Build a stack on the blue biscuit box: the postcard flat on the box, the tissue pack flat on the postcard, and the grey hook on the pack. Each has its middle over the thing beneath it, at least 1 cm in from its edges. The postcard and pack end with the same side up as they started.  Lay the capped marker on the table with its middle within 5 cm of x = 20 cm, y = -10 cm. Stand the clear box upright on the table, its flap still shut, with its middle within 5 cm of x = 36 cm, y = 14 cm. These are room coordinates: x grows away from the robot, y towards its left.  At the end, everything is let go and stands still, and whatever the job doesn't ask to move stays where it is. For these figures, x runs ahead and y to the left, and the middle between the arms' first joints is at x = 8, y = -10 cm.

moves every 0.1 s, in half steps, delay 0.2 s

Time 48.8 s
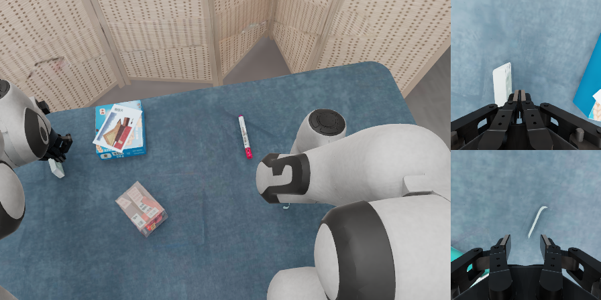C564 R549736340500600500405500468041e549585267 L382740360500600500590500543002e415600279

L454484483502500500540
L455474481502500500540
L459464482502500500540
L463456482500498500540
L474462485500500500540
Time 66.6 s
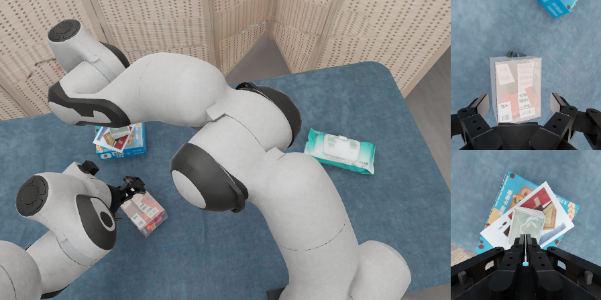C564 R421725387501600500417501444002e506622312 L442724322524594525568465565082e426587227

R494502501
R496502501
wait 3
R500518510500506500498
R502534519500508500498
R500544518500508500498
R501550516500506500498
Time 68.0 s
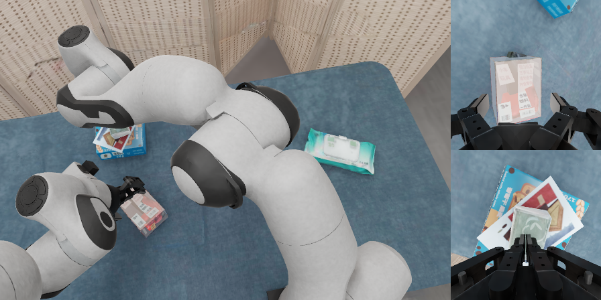C564 R422731388500600499415499447002e506625314 L442724322524594525568465565082e426587227

R492500509
R492500509
R493500507
R495502505
R497506504
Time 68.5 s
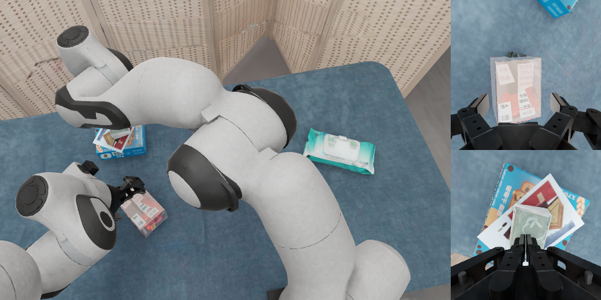C564 R422731389500600500415500447002e504625313 L442724322524594525568465565082e426587227

R502506502
R502504500
hold
hold
R503498496
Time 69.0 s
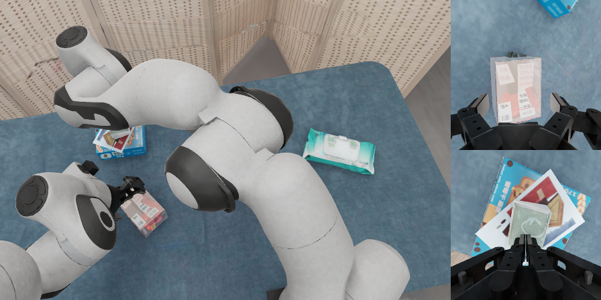C564 R421732390500600501415500447002e503626313 L442724322524594525568465565082e426587227

R503498496
R503498496
R503498496
hold
R502498498498502500540
R500498498500502500540
R500498500500500500537
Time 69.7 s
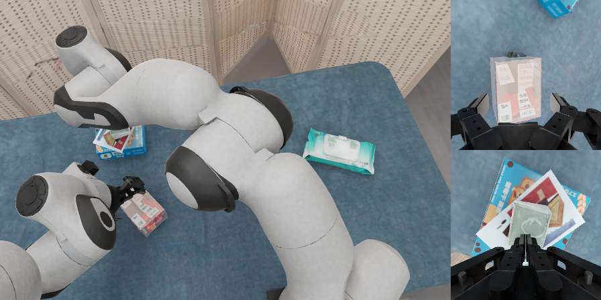C564 R421732390500600500415500447004e503626314 L442724322524594525568465565082e426587227

R500498500500500500528
R500498500500500500520
R500498500500500500511
hold
hold
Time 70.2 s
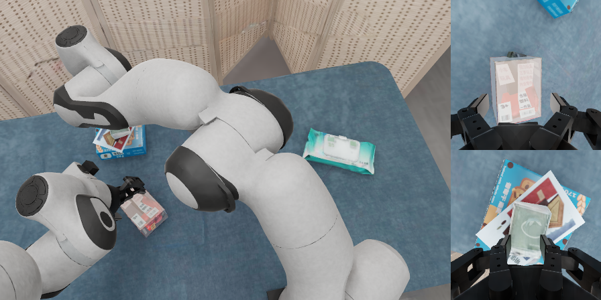C564 R421731389501600500415500447041e503626314 L442724322524594525568465565082e426587227

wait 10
R502482500 L501508496500502500500
R500462500 L504518493
R502444500 L503532494
R504430499 L503546494
R535444497500504500500 L500550500
R564462496500508500500e527440469 L499550506
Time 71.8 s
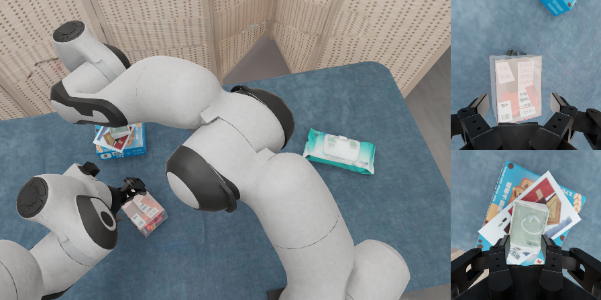C564 R421727390500600500415500447042e504625313 L443725321526593525568464564082e426587228

R613494494500514500500e544424464 L503538517
R655516490500516500500 L507526526
R682530489502518500500 L510518531499502506500
R693532483502520502500 L512514533498502508500
R698530480501520504500 L508518530491500517500
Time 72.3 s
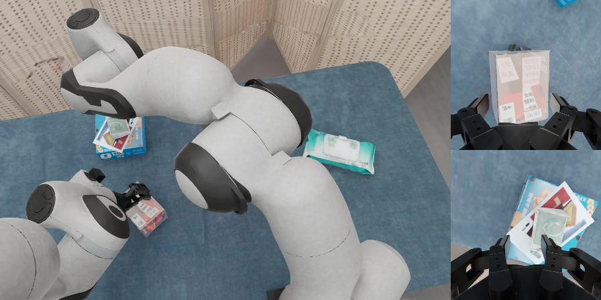C564 R434723392502600499412501453042e509617311 L444731320527593524568464564082e427586238

R696526477503520505500 L508524524483500525500
R694524475503520505505 L506534520475498532500
R691524474505520505505 L503540517471496535500
R686524475505522505500e557446458 L499548514469494535500
R686524477505522505500e554454464 L500554510467494534500
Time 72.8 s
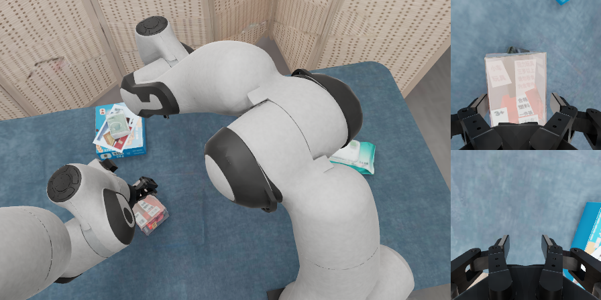C564 R468730393503600498407502464046e521607308 L447733324517597516573477564082e430587243

R673522479505520505500 L500544512475494524500
R663522481505518505500 L502532513485494513500
R638516482505516505500 L506522513491496504460
R615514484505514505500 L504514509496498501460
R580508485507510504500 L505508507496498499460
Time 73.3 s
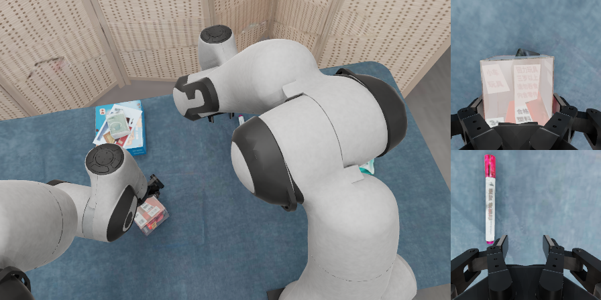C564 R501736392502600497403501477047e530602305 L446738324500600503574498567080e432588251

R554502486507506504500 L505510505498498500460
R529498487507504504500 L505510505498500500460
R514496489506502503500 L503510505498500500460
R508494491506500503500 L504510503
R507496493506500503500 L504510503
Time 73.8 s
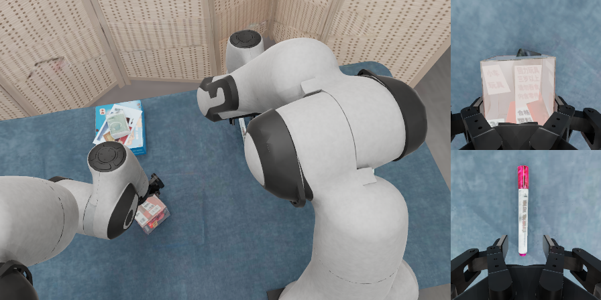C564 R514738391502600497402501482047e534600305 L446739325499600502573499568077e432588253

R508496491506500503500 L504510503
R508496491506502503500 L504510503
R508496491 L504510503
R507496493 L504510503
R503496496 L504510503
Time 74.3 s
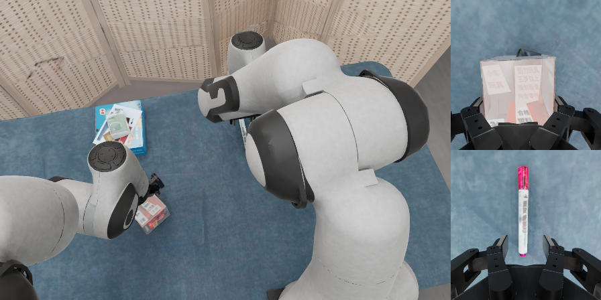C564 R514738391501600499402500482047e534600305 L446739325499600502573499568077e432588253

L504510503
R496500501 L504510503
R496502501 L504510503
R498504502 L504510503
R500504502 L504510503
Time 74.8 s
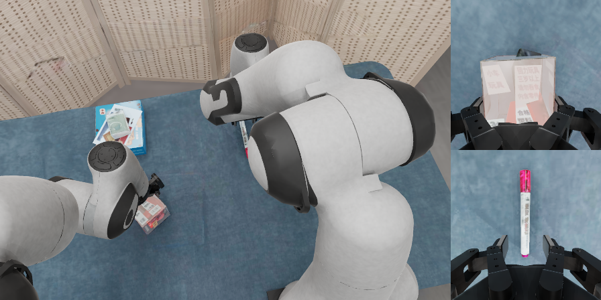C564 R515737390500600500402500483047e535599303 L446739325499600502573499568077e432588253

R502504502 L504510503
R502504502 L504510503
R502504502 L504510503
R500504502 L504510503
R500504502 L504510503
R500504502 L504510503
R500504502 L504510503
R500504502 L504510503
R499504504 L504510503
R499502504 L504510503
R499500504 L504510503
R499500504 L504510503
R499498506 L504510503
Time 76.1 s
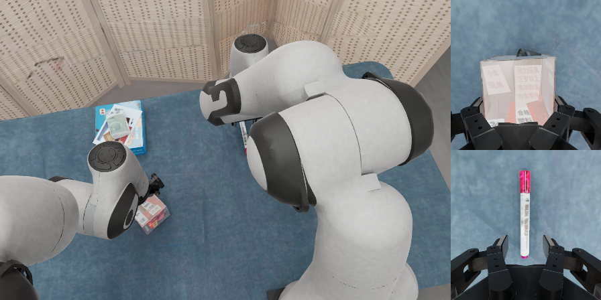C564 R515738389500600500402500483047e535599303 L446739325499600502573499568077e432588253

R499498504 L493482496
R499500504 L481456492
L436454471
L397456455
L369464440
L358474425
L376482427
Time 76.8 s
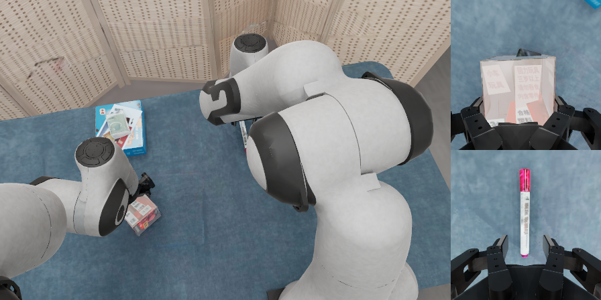C564 R515738390500600500402500482047e535599303 L438735323499600499573501568077e431587247

L397486435
L432500452504504499490
L456512467504506499490
L480524480504506499490
L490532490506506499490
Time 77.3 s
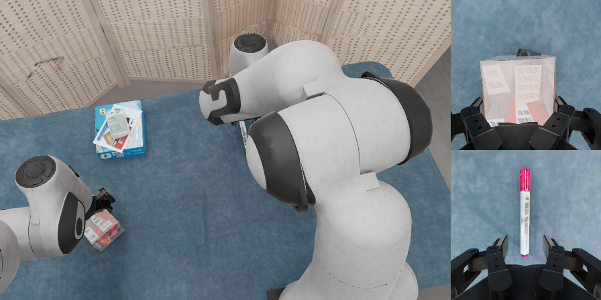C564 R515738390500600500402500482047e535599304 L416734312499600499572501570077e428586238

L495528495506506499490
L496520499504504499490
L496510499504504499514
L496504501504504499508
L496504501504504499508
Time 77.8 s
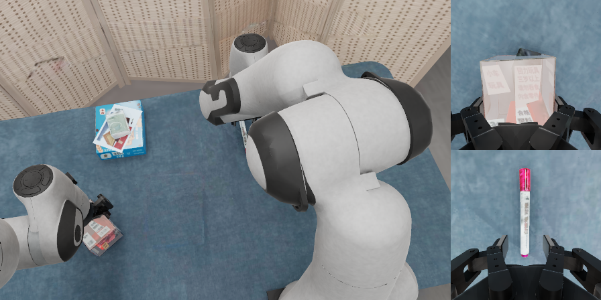C564 R515738390500600500402500483047e535599304 L415738310500600499572501569077e427586241

L496504501
hold
hold
L505500497
L507498497
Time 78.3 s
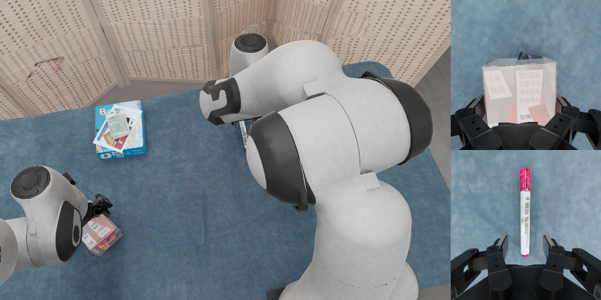C564 R515738390500600500401500483047e535599304 L414739311500600500573500568085e427586242

L506498499
L504498499
hold
hold
hold
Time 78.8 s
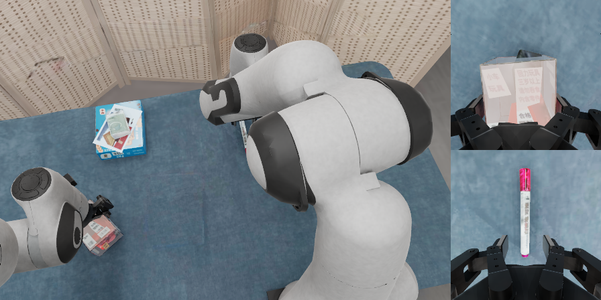C564 R515738390500600500401500483047e535599304 L414739310500600501574499567085e427586242

hold
hold
hold
hold
hold
hold
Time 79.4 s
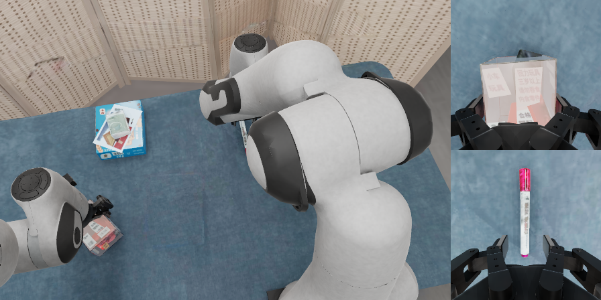C564 R515738390500600500402500483047e535599304 L414739310500600501573499568085e427586242

hold
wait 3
R501522496 L500480500
R503548494 L500462500
R504562493 L500444500
R503570496 L500430500
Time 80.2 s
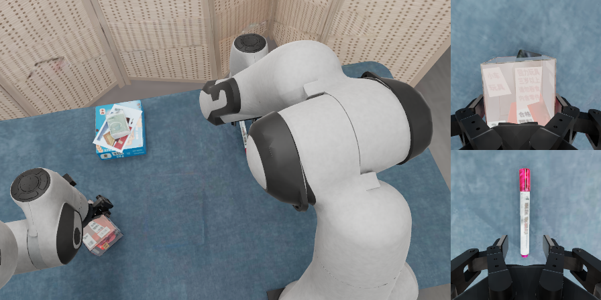C564 R515738390500600500402500483047e534600304 L414738310500600501573499568085e427586240

R502568498 L498424502
R502560502 L496422501
R501542506 L483416515
R500524508 L468412526
R498512510504500503460 L453408540
